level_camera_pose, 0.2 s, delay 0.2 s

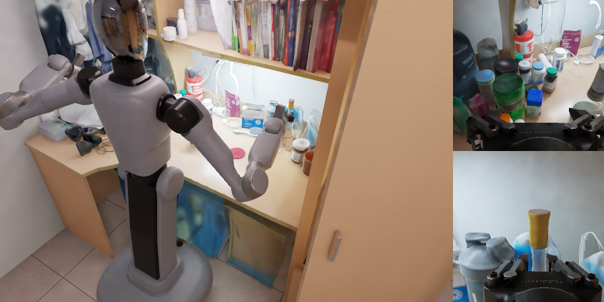R 324 891 1456, 41 25 88, 91 0 -42, 25. L -574 804 1567, 64 59 49, 61 -1 -79, 102. Camera 1103, 0 62 79, 100 0 0
R581723614541525588591500458025 L356701642564559549561499421102

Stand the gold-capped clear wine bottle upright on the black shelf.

R580714613541523588591499458000
